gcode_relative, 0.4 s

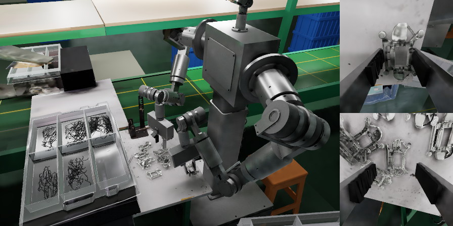R 298 -55 67, 0 0 -100, 35 -94 0, 56. L 218 163 57, -18 1 -98, -98 -9 18, 39. Camera 608 947 985, -28 -78 -56, -94 34 0

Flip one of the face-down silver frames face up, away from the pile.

T1 G91 G1 X1.4 Y0.5 Z-12.7 A0.2 B0.1 C0.1 S57.2
T2 G91 G1 X0.0 Y0.0 Z0.0 A0.0 B0.0 C0.0 S25.6
